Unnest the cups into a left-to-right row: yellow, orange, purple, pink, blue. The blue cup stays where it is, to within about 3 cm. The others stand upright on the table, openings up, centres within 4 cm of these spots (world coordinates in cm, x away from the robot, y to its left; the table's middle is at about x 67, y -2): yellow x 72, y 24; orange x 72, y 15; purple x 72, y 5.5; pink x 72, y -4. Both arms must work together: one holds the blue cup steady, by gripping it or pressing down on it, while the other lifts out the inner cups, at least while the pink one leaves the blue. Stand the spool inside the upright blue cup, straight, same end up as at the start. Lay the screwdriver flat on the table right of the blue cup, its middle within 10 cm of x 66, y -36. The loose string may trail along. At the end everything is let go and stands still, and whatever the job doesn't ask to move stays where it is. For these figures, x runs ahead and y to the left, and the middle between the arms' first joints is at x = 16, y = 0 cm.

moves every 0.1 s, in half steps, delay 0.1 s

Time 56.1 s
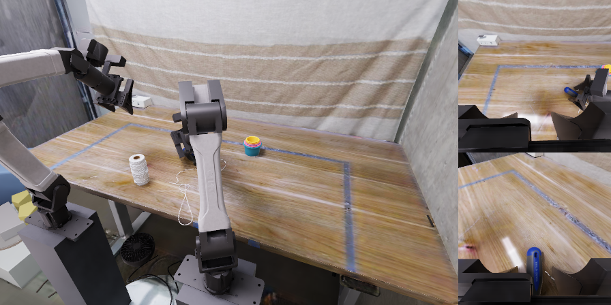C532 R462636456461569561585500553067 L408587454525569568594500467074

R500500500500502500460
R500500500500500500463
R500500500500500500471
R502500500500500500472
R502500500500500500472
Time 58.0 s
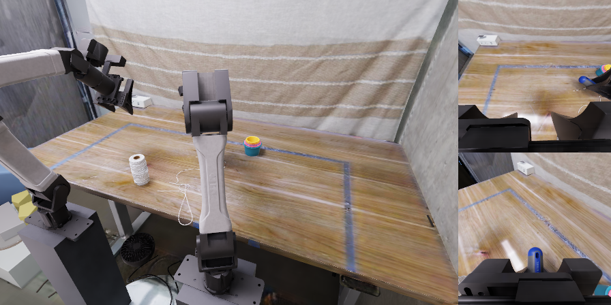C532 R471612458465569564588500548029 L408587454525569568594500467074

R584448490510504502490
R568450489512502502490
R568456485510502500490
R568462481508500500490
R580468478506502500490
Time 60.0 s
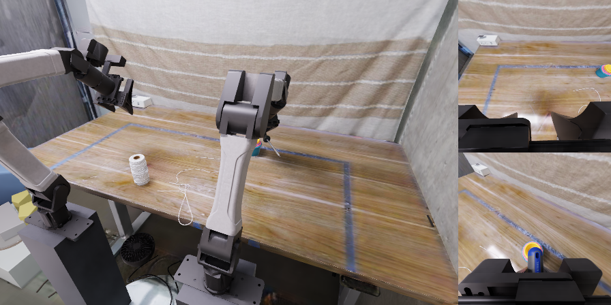C532 R532608455481568571597500526029 L408587454525569568594500467074

R580490496504502500490
R566492495
R568492493504504500490
R570492495502504500490
R582492496502506500490
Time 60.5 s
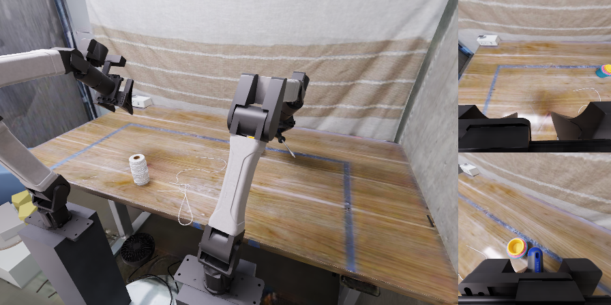C532 R546609454485568572598500521029 L408587454525569568594500467074

R568492495
R566504493502504500490
R566512493502504500490
R562530495
R558544489
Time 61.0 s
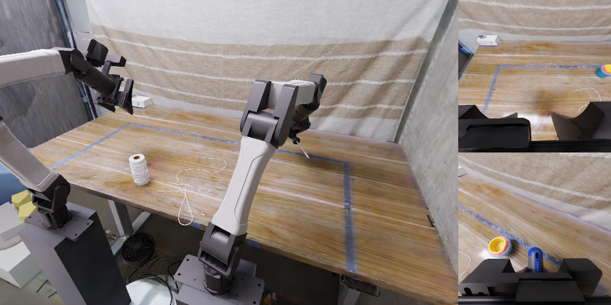C532 R560611454490568573599500514029 L408587454525569568594500467074

R540556491500496502490
R526558495502494502490
R510558496502494502490
R500558492500494504490
R494564484496496506490
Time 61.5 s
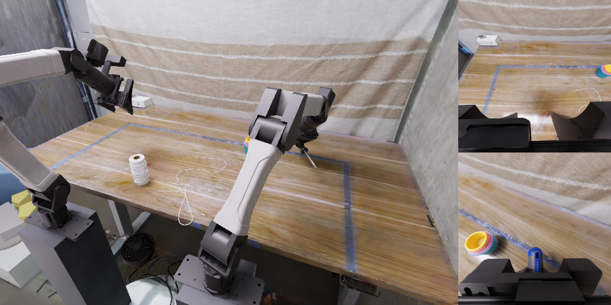C532 R568621455491567573599498514029 L408587454525569568594500467074

R494552482496496506490
R494548480494496506490
R496540482496496506490
R498538484498496504490
R496540484496496506490
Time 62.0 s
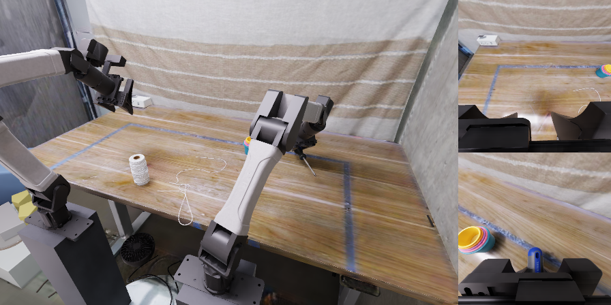C532 R567628455490568573599499514029 L408587454525569568594500467074

R494540482496496506490
R496540482496498506490
R496536482496498506490
R496532482496498506490
R496528482498498504490
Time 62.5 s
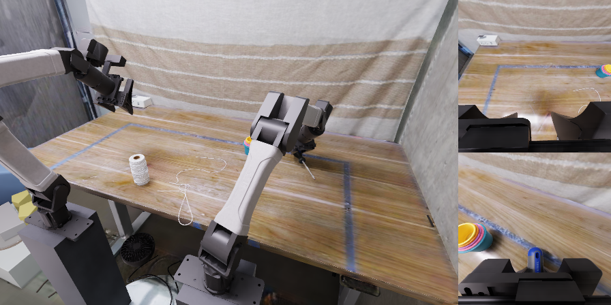C532 R567632454490568572599500514029 L408587454525569568594500467074

R496524482
R494520480496498506490
R496514482496498506490
R498512484
R498512484
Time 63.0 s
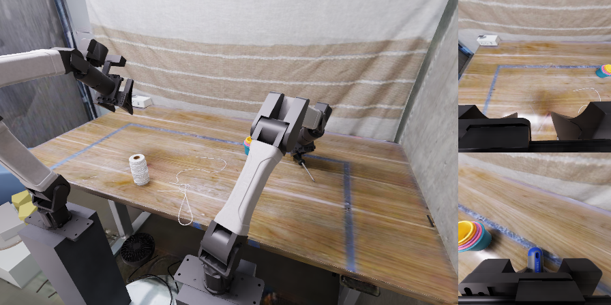C532 R567633454490568572599500514029 L408587454525569568594500467074

R498512486
R498510486
R498510486
R498510486
R498510486
R498510486
R498510486
R498510488
R496508492
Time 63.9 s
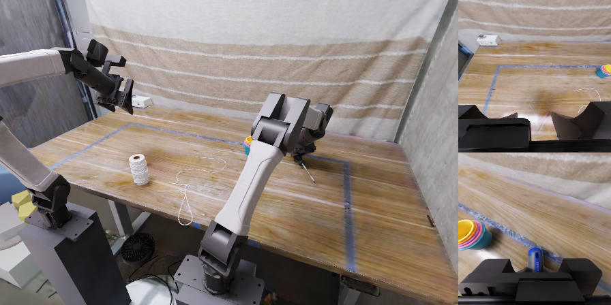C532 R567634453489568572599501515029 L408587454525569568594500467074

R494508494
R494508494
R496506494
R496508494
R496508494
R496506494
R496506494
R496506494
R496506494
R496506494
R496506494500498500540
R496508494498498500540
R496504496500498500540
R500500498500500500522
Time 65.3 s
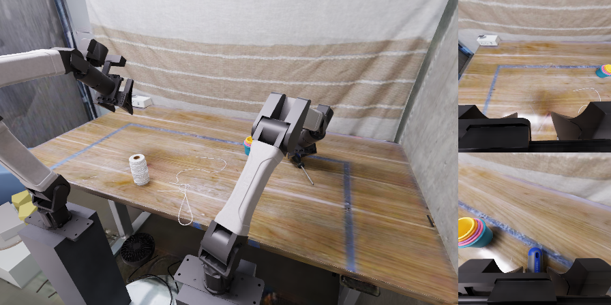C532 R567635453487569572599502515062 L408587454525569568594500467074

hold
hold
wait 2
R504472492502500498500 L530506503504508496500
R506444484504500496500 L560512505506518492500
R506444486 L552518499502516494500
